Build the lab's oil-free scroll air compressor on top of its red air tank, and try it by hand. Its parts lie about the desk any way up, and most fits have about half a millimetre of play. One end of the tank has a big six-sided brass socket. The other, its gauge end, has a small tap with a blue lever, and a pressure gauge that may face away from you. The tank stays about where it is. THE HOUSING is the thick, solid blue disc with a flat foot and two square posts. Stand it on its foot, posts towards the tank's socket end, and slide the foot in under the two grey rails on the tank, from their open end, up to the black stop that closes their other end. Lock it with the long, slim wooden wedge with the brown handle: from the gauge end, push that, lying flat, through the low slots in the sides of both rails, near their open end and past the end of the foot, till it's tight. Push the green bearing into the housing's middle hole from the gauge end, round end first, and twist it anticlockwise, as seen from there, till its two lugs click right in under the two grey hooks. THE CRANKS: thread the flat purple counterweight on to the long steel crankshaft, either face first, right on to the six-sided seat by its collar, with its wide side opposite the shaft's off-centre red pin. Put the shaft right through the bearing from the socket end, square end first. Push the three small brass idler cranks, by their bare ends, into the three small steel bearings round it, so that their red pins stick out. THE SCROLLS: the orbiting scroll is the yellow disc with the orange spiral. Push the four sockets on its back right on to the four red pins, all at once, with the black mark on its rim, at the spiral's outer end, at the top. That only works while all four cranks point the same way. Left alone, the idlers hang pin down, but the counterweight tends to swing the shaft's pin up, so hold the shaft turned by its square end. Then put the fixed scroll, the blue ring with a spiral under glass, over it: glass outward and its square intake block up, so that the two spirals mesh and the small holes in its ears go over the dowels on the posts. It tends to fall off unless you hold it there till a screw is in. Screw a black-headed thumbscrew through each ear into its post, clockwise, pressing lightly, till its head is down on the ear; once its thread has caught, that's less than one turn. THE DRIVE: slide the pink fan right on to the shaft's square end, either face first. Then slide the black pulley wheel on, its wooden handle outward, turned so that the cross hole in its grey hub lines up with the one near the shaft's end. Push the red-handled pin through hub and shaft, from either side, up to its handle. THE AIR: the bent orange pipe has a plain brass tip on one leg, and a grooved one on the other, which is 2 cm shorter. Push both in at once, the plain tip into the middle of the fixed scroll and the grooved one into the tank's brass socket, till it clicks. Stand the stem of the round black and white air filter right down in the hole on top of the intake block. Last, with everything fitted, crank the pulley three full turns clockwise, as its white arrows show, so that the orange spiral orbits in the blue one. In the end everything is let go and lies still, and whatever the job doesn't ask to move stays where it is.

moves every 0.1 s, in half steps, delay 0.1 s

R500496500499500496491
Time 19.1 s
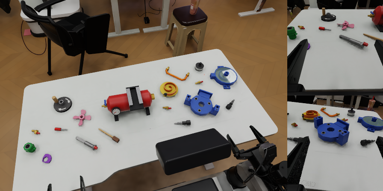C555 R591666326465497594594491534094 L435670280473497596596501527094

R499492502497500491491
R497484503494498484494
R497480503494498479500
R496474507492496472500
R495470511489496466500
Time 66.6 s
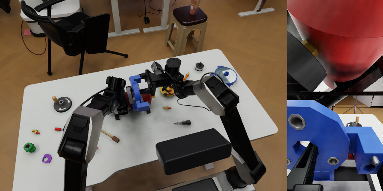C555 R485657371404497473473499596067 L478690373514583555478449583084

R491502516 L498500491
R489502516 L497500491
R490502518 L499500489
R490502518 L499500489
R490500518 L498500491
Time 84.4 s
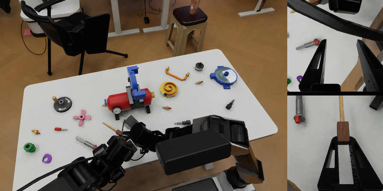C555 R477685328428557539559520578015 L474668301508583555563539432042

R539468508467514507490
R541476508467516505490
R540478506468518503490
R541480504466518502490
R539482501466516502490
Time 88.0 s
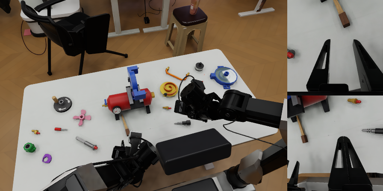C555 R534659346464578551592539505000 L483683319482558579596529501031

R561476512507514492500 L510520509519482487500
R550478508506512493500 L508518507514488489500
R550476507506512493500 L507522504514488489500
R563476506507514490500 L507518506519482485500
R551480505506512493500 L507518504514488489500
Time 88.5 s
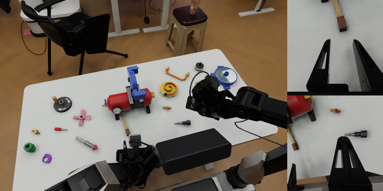C555 R547655348476578558595532497000 L485687321476549584597516518031

R546480501506510495500 L505522504514488489500
R548482500504510493500 L502518507519486485500
R542484500504508493500 L503518503514490489500
R533484501506508495500 L500518506511492493500
R529488500503506497500 L501516511509492492500
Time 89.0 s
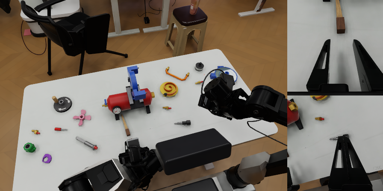C555 R558650348485576563596527490000 L485691323472541587595503530031

R527490500503506497500 L497516512508492494500
R523490501503506497500 L495512509506494495500
R516494501 L495510511
R515494500501502498500 L495508511
R515494498502504499500 L494508513
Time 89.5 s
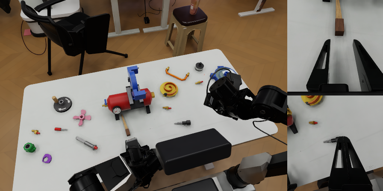C555 R563649348489576564596525487000 L485693326470537588594497534031

R515494498 L494508513
R513494500501502496500 L494508513
R508498500 L496504507
R504498501
hold
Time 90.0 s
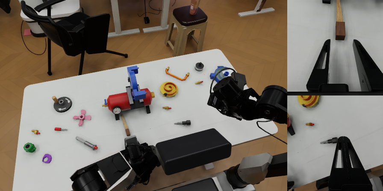C555 R566648348491575565596523485000 L484694328469537588594497534031

hold
L496510513503502503500
L491516524507502506500
L489518517
L489516516
L492510519501500502500
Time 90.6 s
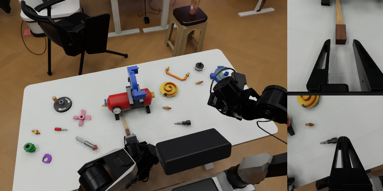C555 R566647348492575565596523485000 L483697332470534589594499533031

L491508522
L492510514
L494508513
L494506513
L494506515
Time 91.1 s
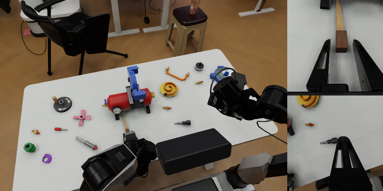C555 R566647348492575565596523485000 L481698336469533589594499533031

L494506515
L497504512
L498504506
hold
hold
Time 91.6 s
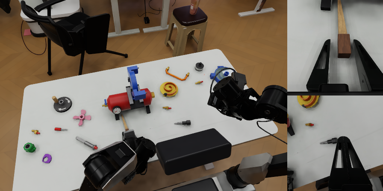C555 R566647348492575565596523485000 L480699338469533589594499533031

hold
L502500501500500500469
L502500501500500500469
L500500500500500500483
L500500500502500501485
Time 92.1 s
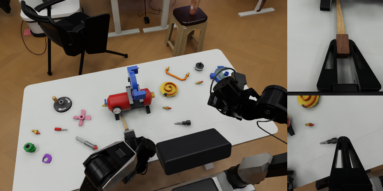C555 R566647348492575565596523485000 L481699338469533589594499533016

L500500500500500500485
L500500500500500500485
hold
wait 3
L500486500
L500472500
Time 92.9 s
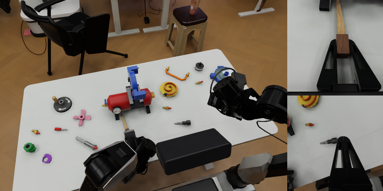C555 R566647348492575565596523485000 L481699338469533589594500533015

L505454497498506501490
L509442497496510501490
L510448495489516507490
L510458495483522516490
L506470495480524519490
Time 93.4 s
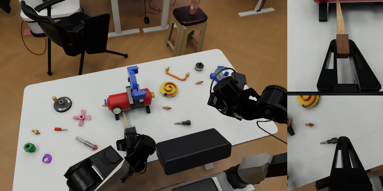C555 R566647348492575565596523485000 L482691337475538589597507524015

L503472497482524518490
L503474497482524518490
L503476497482524518490
L502476499484524518490
L501476498484526518490
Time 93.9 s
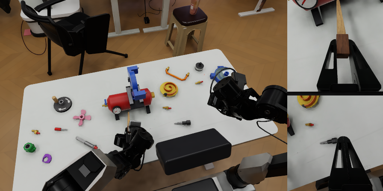C555 R566647348492575565596523485000 L483686335487551585596527498015

L501476496483526516490
L501476496483526516490
L502476499485528516490
L502476499485528514490
L501474496486528512490
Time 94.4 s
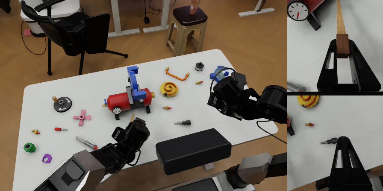C555 R566647348492575565596523485000 L484682333499563577587539469015

L501472496486530512490
L499472498486532511490
L499470498487532509490
L497468497489530509490
L499468498489532507490
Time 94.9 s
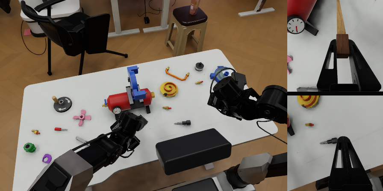C555 R566647348492575565596523485000 L485676331514575565566541438015

L498468499490534505490
L496466501490532505490
L496464501491532502490
L495462503492534500490
L490462505492534498490
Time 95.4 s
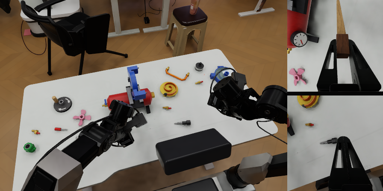C555 R566647348492575565596523485000 L485669330530581550541536416015

L491462508493534496490
L488464513495534494490
L485464516498534493490
L479464523500532487490
L475464528501530484490
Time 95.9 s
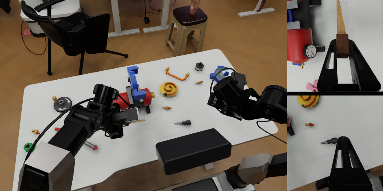C555 R566647348492575565596523485000 L483660332550580533513531406015

L461468541504526480490
L452472550506526479490
L440484555506516479490
L435494558507508477490
L440500549506506479490
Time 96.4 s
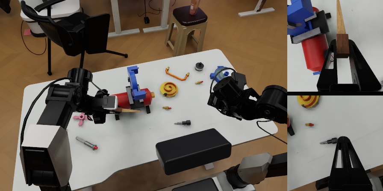C555 R566647348492575565596523485000 L473653342570567525499536407015

L438510546505502483490
L437516544505500483490
L432520545506498481490
L456516529503496488490
L456522522501494490490
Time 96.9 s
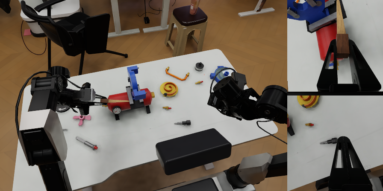C555 R566647348492575565596523485000 L460656351579555527503540409015

L453524524502496486490
L435534531499492481490
L435552529492488479490
L443558523488488478490
L458550517489490482490
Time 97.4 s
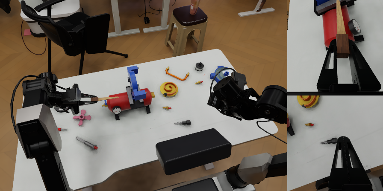C555 R566647348492575565596523485000 L449663356585543531514538409016

L481550509480490482490
L501548502473490479490
L527540493468494480490
L541532489469498485490
L539520489478502489490
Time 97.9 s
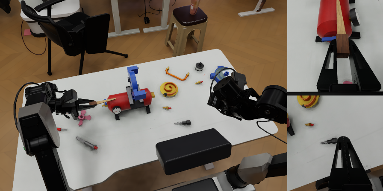C555 R566647348492575565596523485000 L447674357588535530526516405016

L534510491485502494490
L529506492487500496490
L527504493488500497490
L525500493492502498490
L516500496
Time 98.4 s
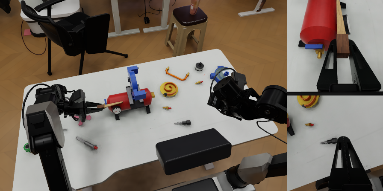C555 R566647348492575565596523485000 L454676355590535525526501404016

L513498500
L514498502
L518498503
L520498504
L514498502
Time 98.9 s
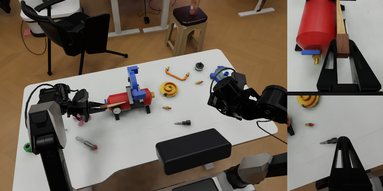C555 R566647348492575565596523485000 L457677356591535525526500404016

L506498500
hold
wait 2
L506498500
L512498502502500499490
L510498501
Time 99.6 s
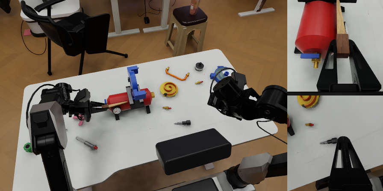C555 R566647348492575565596523485000 L459676356591534525526501404016

L506500500
hold
hold
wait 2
L502498499
hold
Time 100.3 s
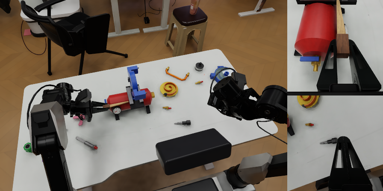C555 R566647348492575565596523485000 L460677356591534525526501403016

hold
L502500501
hold
L502500501
L502500501
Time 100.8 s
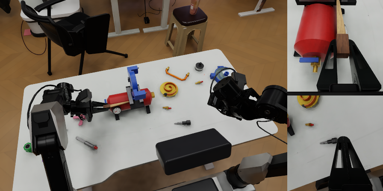C555 R566647348492575565596523485000 L460676356591534525526501403016

L504500501
hold
L504500499
hold
L502500501
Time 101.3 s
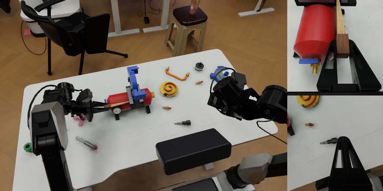C555 R566647348492575565596523485000 L461676356591534525526501403016

L504500501
L504500501
L506500502
L506500502
L510500503
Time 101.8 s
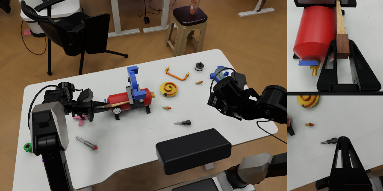C555 R566647348492575565596523485000 L462676356591534525526501403016

L513500504
L513500504
L514500502
L514500502
L512500502
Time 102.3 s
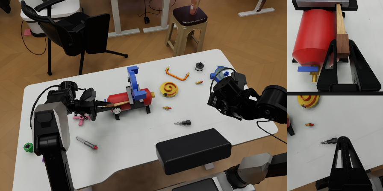C555 R566647348492575565596523485000 L465676357591534525526501403016

L513500504
L513500504
L513500504
L512500502
L513500504
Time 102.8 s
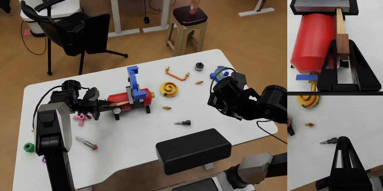C555 R566647348492575565596523485000 L467676358591534525526501403016

L512498503
L513498504
L513500504
L514500502
L514498502
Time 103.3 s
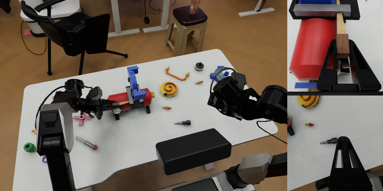C555 R566647348492575565596523485000 L471676359591534525526501403016

L513500504
L512500503
L513500504
L513498504
L513500504
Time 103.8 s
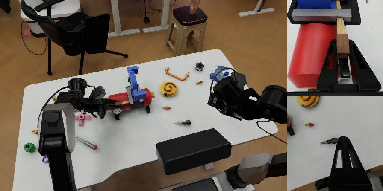C555 R566647348492575565596523485000 L473676360591534525526501403016

L513500504
L513498504
L512500503
L512500503
L513500504
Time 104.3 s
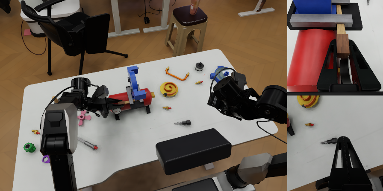C555 R566647348492575565596523485000 L476677361591534525526501403016

L513498504
L514500502
L513498504
L512498503
L512500503
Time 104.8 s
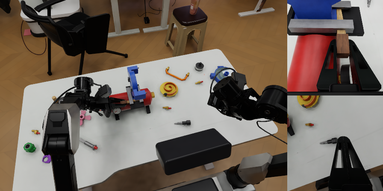C555 R566647348492575565596523485000 L479677362591534525526500404016

L512500502
L514500502
L500500500500500500490
hold
hold
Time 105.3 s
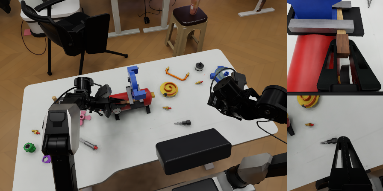C555 R566647348492575565596523485000 L479677362591534525527500404015

hold
L506500502
L510500503
L512500502500498500490
L516500501500494500490
L514502502502500499490
L512504503506506495490
L507500506502508499490
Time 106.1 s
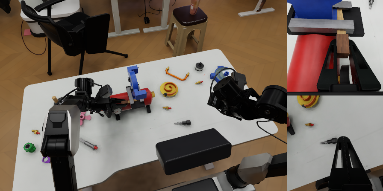C555 R566647348492575565596523485000 L480677362590533527529499404016

L503498505501508502490
L503496505500504506490
L503494503500498506490
L505496504503498503490
L506500502505500497490
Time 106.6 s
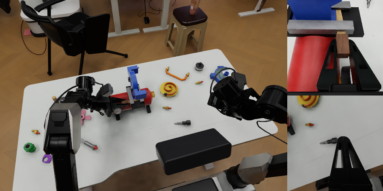C555 R566647348492575565596523485000 L480677362590535524527498404016

L506500502
L503500503
L503498503
L503498503
L503498503
L503496503
L503496503
L503498503
L502498501502500501516
L500500500500500500516
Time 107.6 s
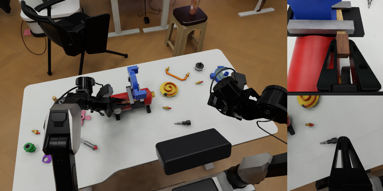C555 R566647348492575565596523485000 L480677362590534525527499404017

L500502500500500500513
L496506499
L494506498
L494504498
L494504498
L494506498
L496504499
L498504499
hold
L487498496
L477494493
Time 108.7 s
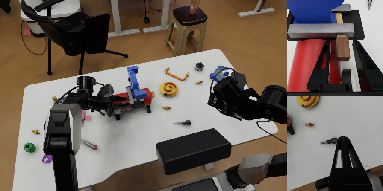C555 R566647348492575565596523485000 L480676362591534524526499403030

L457484491
L445478488
L430480496502492509500
L422486504501488519500
L434490505503488520500
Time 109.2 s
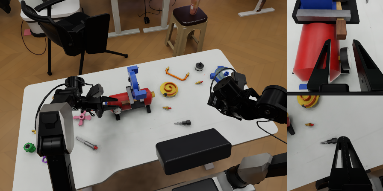C555 R566647348492575565596523485000 L467673360588540527529501404030

L434494505502488521500
L428500504500486529500
L446498505500488521500
L445498502500488521500
L434502497498488529500
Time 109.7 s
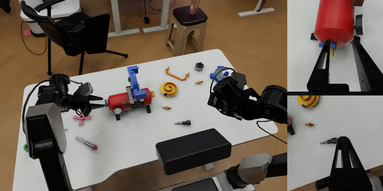C555 R566647348492575565596523485000 L453674360576555534538505408030

L448498499499490523500
L445496496498490522500
L434502489494488527500
L446498492496490520500
L443500489496490522500
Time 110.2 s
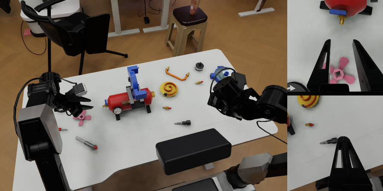C555 R566647348492575565596523485000 L438676359558572538545510411030

L434502483494490527500
L448498485494492521500
L445496482494490521500
L436500477490490526500
L448500478492492521500
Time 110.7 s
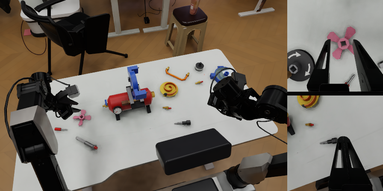C555 R566647348492575565596523485000 L424677354538586535549513414030

L446496478492490521500
L438500469487490523500
L447498474490492520500
L446496471490492520500
L442498462485492523500
